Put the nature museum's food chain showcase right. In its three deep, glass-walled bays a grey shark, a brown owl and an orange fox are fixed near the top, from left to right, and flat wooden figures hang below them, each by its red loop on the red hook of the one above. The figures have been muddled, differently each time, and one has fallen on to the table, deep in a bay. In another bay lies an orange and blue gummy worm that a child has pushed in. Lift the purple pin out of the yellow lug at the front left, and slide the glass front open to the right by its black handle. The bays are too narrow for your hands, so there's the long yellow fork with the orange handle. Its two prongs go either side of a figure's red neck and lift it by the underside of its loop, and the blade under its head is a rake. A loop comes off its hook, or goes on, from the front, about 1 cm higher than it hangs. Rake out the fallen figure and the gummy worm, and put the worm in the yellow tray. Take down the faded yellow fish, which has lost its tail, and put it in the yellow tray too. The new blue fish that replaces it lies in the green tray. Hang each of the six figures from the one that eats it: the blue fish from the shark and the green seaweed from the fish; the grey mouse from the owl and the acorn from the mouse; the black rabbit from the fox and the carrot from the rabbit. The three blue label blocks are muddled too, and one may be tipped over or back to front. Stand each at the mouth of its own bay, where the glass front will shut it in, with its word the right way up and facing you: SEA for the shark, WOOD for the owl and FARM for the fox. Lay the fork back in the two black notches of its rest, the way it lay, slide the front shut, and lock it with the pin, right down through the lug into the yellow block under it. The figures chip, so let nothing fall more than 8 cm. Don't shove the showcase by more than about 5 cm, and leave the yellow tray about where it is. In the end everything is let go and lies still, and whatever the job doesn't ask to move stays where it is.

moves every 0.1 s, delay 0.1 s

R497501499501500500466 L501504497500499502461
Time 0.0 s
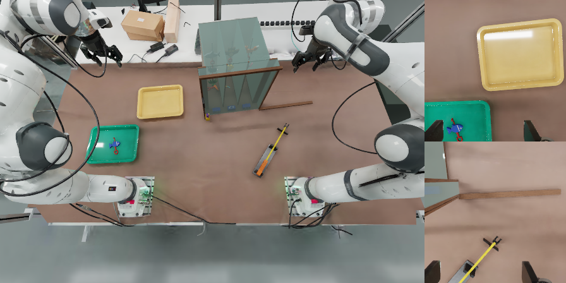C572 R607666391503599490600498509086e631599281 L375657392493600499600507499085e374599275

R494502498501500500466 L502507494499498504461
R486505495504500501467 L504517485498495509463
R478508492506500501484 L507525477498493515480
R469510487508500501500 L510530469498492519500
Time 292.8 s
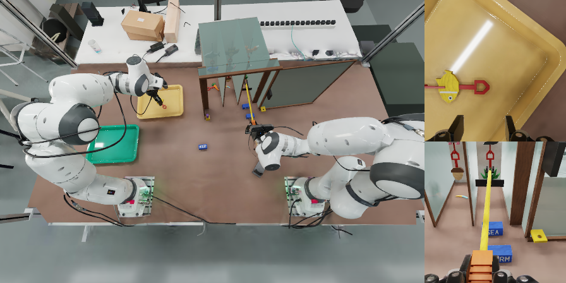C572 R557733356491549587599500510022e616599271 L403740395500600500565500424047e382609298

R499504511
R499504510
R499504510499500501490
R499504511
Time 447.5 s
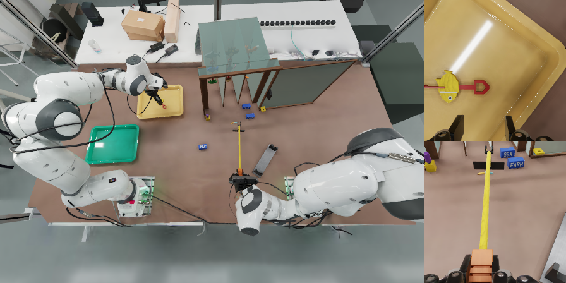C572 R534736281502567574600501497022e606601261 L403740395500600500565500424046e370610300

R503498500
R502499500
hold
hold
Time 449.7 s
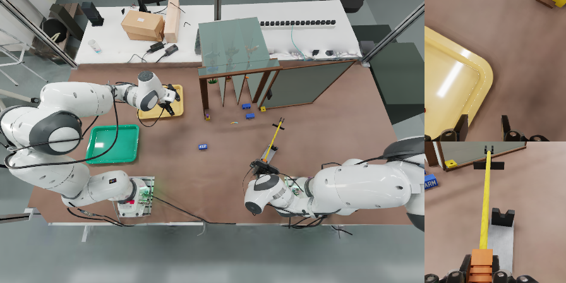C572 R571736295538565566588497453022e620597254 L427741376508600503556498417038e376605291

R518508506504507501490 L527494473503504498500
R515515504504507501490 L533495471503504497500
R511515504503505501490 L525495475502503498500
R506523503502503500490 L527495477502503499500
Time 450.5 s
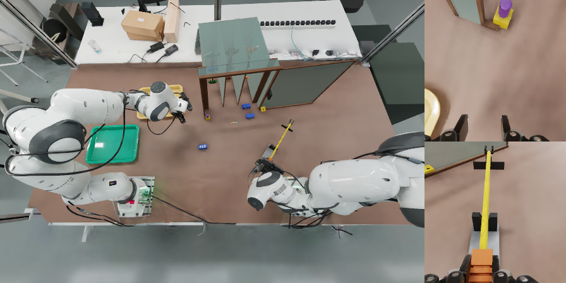C572 R579742296543564564583500445022e617598257 L448741363513599506547499412038e382604288

R493517502 L534500486502503498500
R491510502503499500490 L540502487503504498500
R491507504504498500490 L533503490502503498500
R492506505504499500490 L537505492502503498500
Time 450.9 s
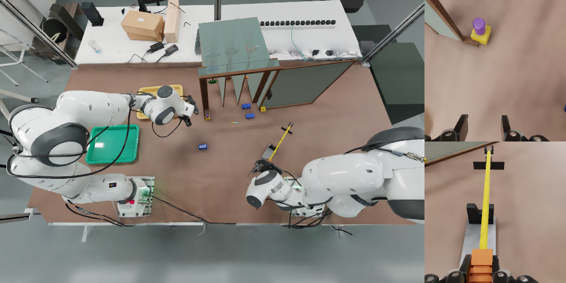C572 R579745296543565562583499444022e612599261 L459740358515599507544500410038e384604288

R495507504503499499490 L540506496501503498500
R499506503 L546507498502504497500
R501504502 L538506500501503498500
R501502501 L540507501501503498500
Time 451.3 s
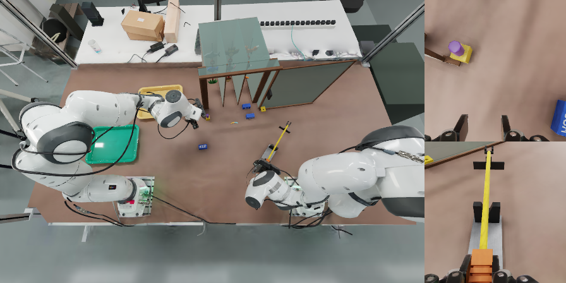C572 R578747297543564564584499445022e609600262 L470741355518598509540501408038e387606291

L542507503501503498500
R500497500 L547507504501503497500
R500497500 L539506504501503497500
R501497500 L540508504501503498500
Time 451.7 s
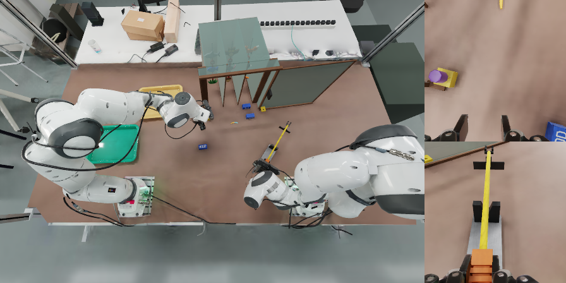C572 R577748297544563564584498445022e607601263 L480743354520598509537501407038e391609295

R501497501 L542508506501503498500
R501497501 L548508506502503498500
R501497501 L540507505501502498500
R501497501 L541508506501502498500
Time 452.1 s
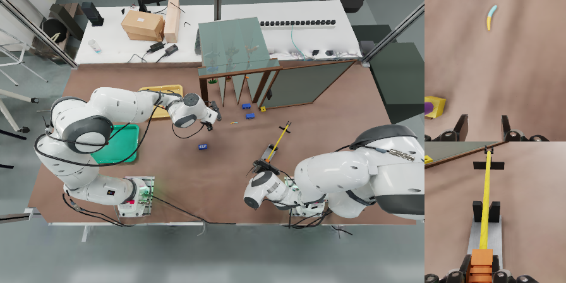C572 R577748297544563564583499445022e607601263 L494745354523597509534501406038e396614300

R501497501 L542508507501503498500
R501497501 L546508509502503498500
R501497501 L538507508
R502497501 L540508508501502499500
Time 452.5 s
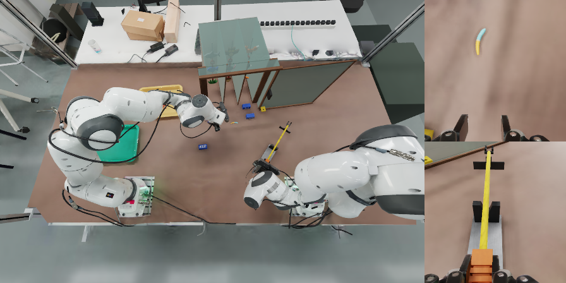C572 R577748297543563564583499444022e607601263 L506746355526596510530501405038e402620304

R502498500 L542508509501502500500
R503499500 L544508510502502500500
R504500499 L537507510
R503501499 L534507509501502500500
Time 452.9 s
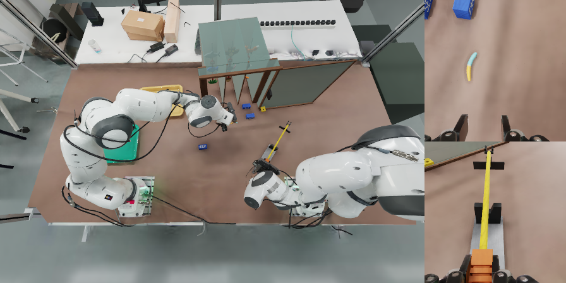C572 R577747297543563565583500444022e608601262 L516748355528596510528502404038e407625306

R502501499 L529507509
L525505510501501500500
L522505510
L519504509502501501500
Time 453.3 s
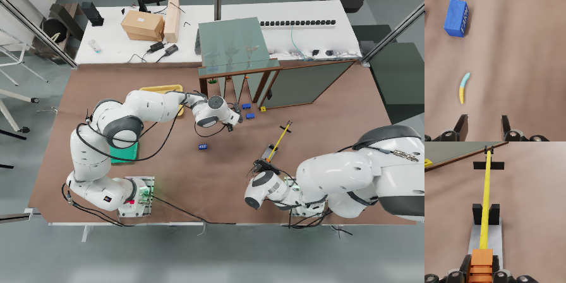C572 R578747297543563565583500444022e608601262 L525750356529595510526502404038e413630308

L515503508
L513502507
L512502507501501501500
L511502507
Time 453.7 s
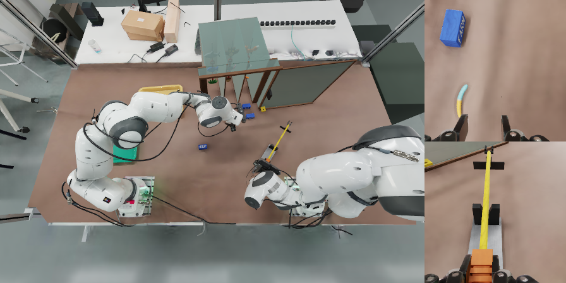C572 R578747297543563565583500444022e608601262 L529750356530595510525502403038e415633308

L511502507
L508502507
L505502507
L503501506
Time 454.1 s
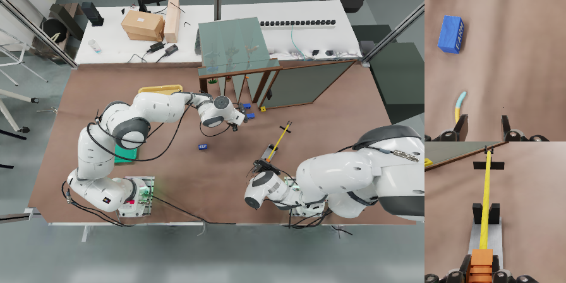C572 R578747297543563565583500444022e608601262 L532751357530595510525502403038e417635309

L501501506
L501501506
L501500505
L501500503
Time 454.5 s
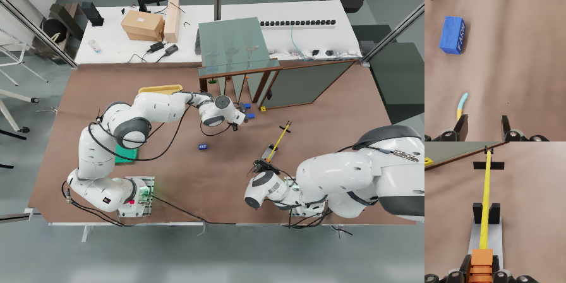C572 R578747297543563565583500445022e608601262 L532751358529595511524503403038e417636309

hold
hold
L501500498
L501500498
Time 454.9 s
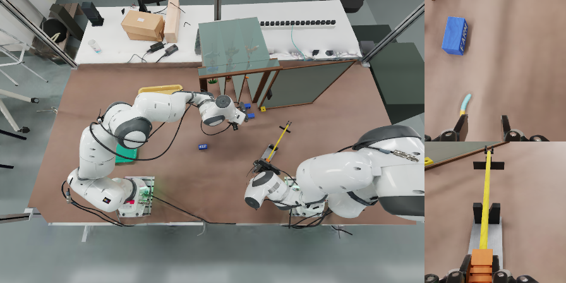C572 R578747297543563565584499445022e608601262 L532751359529595511524504403038e417636309

L500499498
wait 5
R500502499
R499504499
R498507500
R498510500
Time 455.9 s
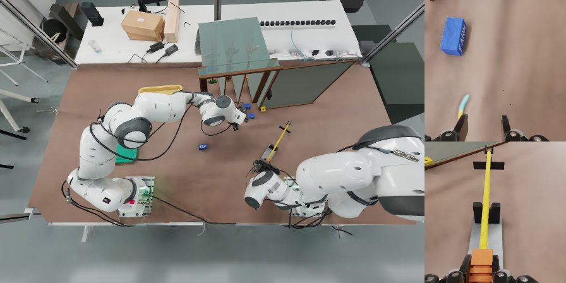C572 R577747297543564564583500445022e608601262 L532751358529595511525503403038e417636309

R498510500
R498511498
R499513498
R501513499
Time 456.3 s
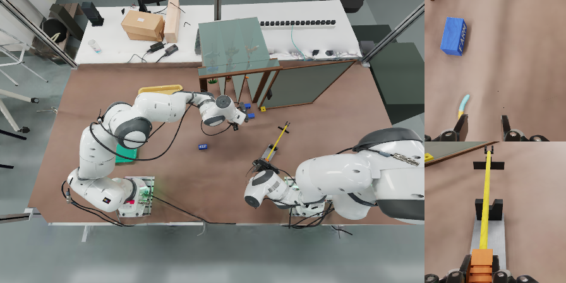C572 R576749297542565564584500445022e607601260 L532751358529595511525503403038e417636309

R502515501
R503516502502501498490
R503515504502501498490
R503515505503501497490
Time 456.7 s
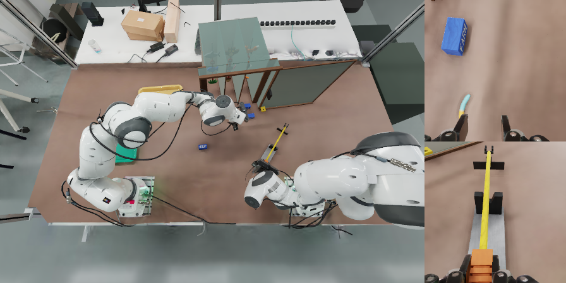C572 R576751296541566563584500445022e605601258 L532751359529595511525503403038e417636309

R503514505503501497490
R503513506504501497490
R502512507504501497490
R502512507504501498490
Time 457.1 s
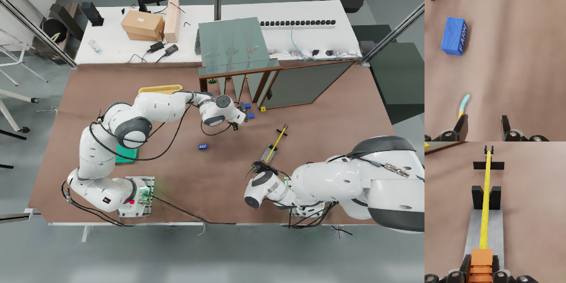C572 R577754295541566562584500445022e603602255 L532751358529595511525503403038e417636309

R502510507504501497490
R502508507504501497490
R502507507504501497490
R502506507504501498490
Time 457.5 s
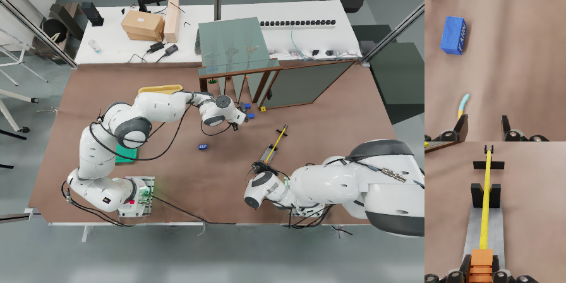C572 R577755295541566562584500445022e602603254 L532751358529595510525503403038e417636309

R501506508504501498490
R501506508504501498490
R501506507504501498490
R500505506503501498490
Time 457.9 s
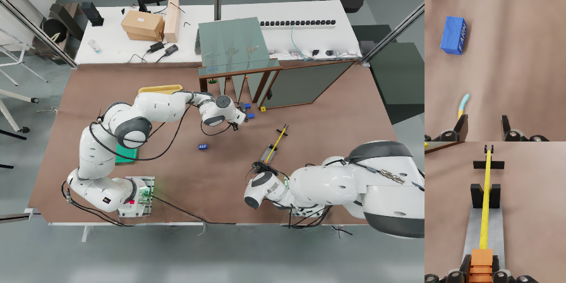C572 R577755296542565563584499445022e601604253 L532751358529595510525503403038e417636309

R500504505503501499490
R499502503
R500500500500500500490
hold
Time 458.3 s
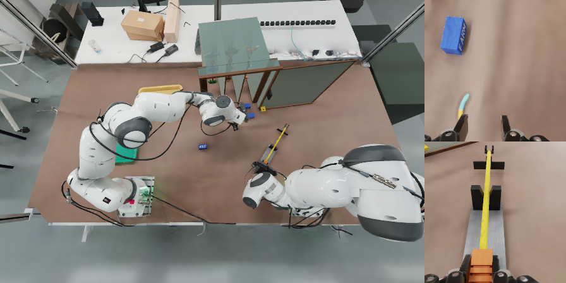C572 R577756296543563564583499445022e598605251 L532751358529595510525503403038e417636309

R500499500
R500498500
hold
Le508494489
Le517490477
Le525487466
L502498499e531487458
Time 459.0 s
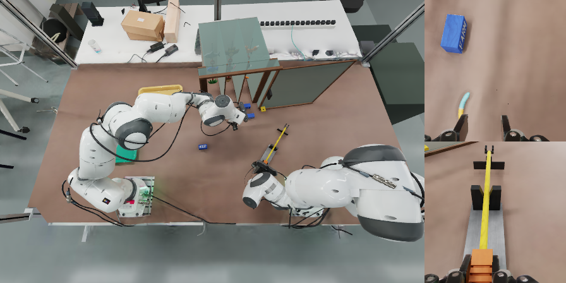C572 R577756296543563564583499445022e598605251 L531752359529595509525502403038e420635306

L504496498
L505496498
L502499500
L499503504
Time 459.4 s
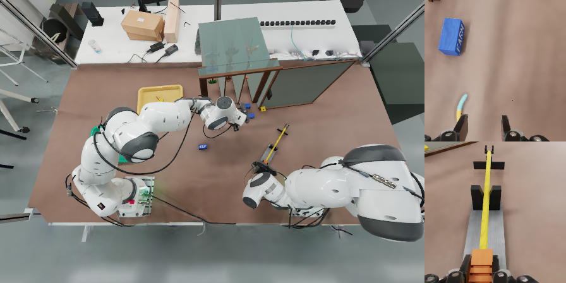C572 R577756296543563564583499445022e598605251 L533750357528595512524505403038e425632298

L497505506
L499504503
L502502499
L504501497
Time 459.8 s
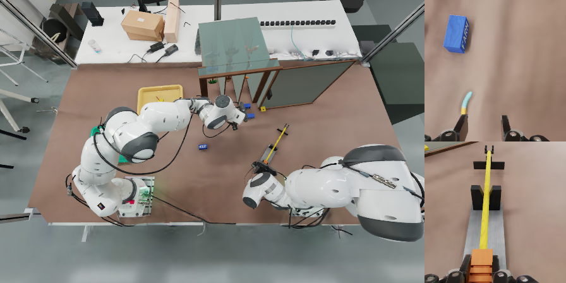C572 R577756296543563564583499445022e598605251 L531751359528595511525504403038e425632298

L504501497
L504501498
L504501498
L503501499
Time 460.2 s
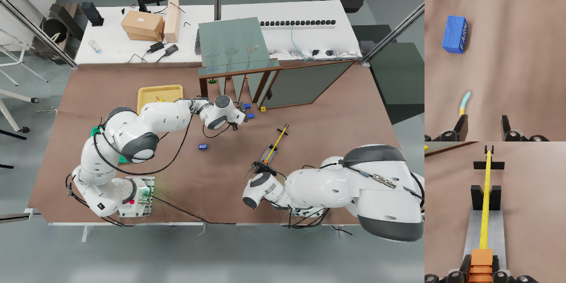C572 R577756296543563564583499445022e598605251 L532751358529595511525504403038e425632298

L503501500
R500498499 L502501501
R500498499 L502501501
R500498499 L502501501
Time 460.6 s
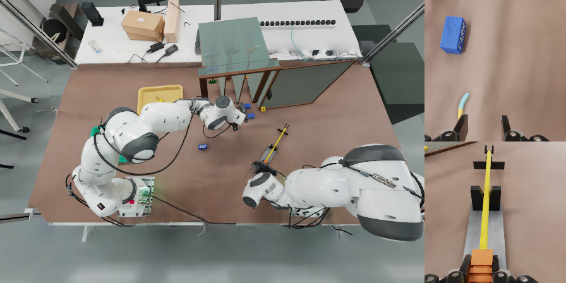C572 R577756297544563564583499444022e598605251 L532751358529595511524503403038e425632298

R500498499 L502501501
R500498499 L502500502
L502500502
hold
R502499500
R503500500
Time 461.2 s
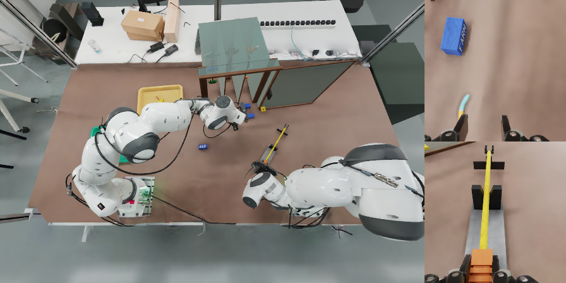C572 R577756296543564564583499444022e599605251 L532751358529595511525503403038e426633298

R503500500
R503500500
R502500500 L499500501
L499501502500501501500
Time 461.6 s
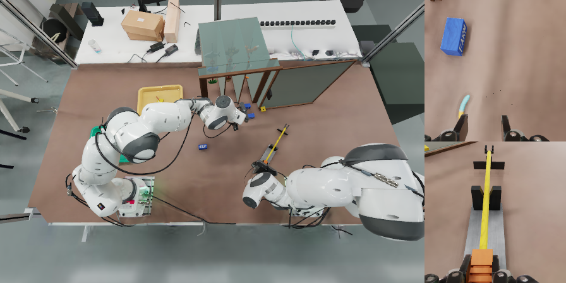C572 R577756296543564564583499445022e599605251 L533751358529595511525503403038e426633298

L500503507499503502500
L500505512499504503500
L500507517498505505500
L501508520498505505500
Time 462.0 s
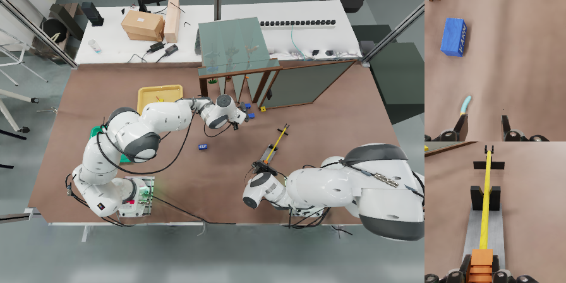C572 R577756296543564564583499445022e599605251 L533752360528596510522503403038e426634299

L501508520498505505500
L502507518498505504500
L502506515499504503500
L502505513499504503500
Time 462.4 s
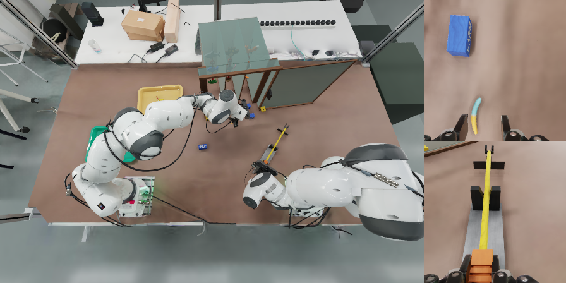C572 R577756296543564564583499445022e599605251 L533754365524597507518502402038e428639301

L501504512499503503500
L500504512499503503500
L499504512499503503500
L499503509500503503500
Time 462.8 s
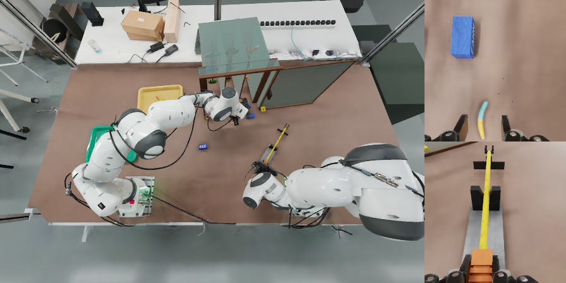C572 R577756296543564564583499445022e599605251 L534755368522597505516502401038e429643303

L498502507500502502500
L498501504
L497500503
L496499502
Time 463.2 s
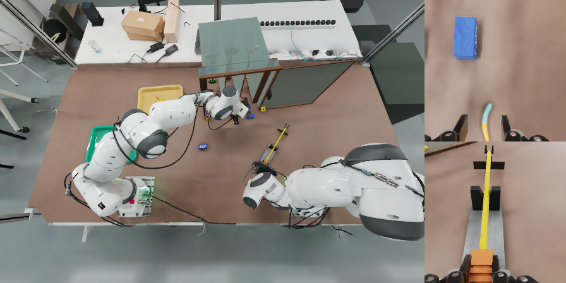C572 R577756296543564564583499445022e599605251 L534756369522597504515501401038e430646304

L496499503
L496499503
L497500503
L498501502
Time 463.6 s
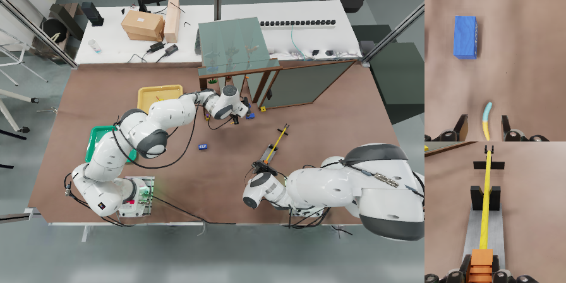C572 R577756296543564564583499445022e599605251 L534755369521598504514501401038e429646304

hold
hold
hold
hold
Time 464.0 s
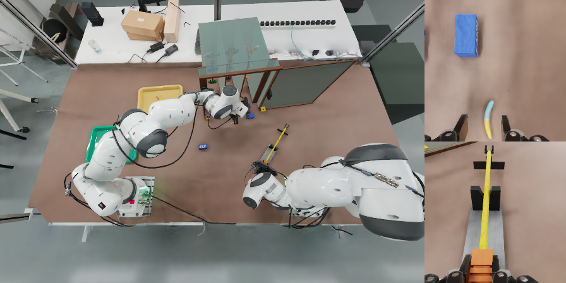C572 R577756296543564564583499445022e599605251 L533756369521598504513502401038e429646305

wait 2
L500502500
L500504500
L500511500500501500500
L500516500
L501515501500502500500
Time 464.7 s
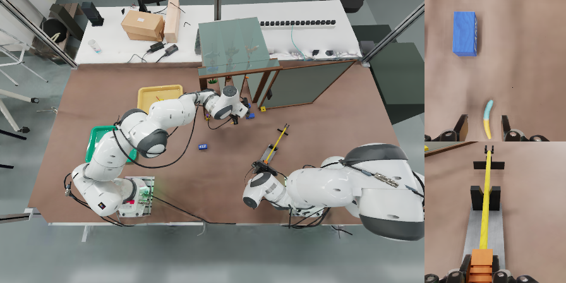C572 R577756296543564564583499445022e599605251 L533757369520598504513501401038e429646305

L502514501
L503512502
L503510502501503499500
L503509502501503498500
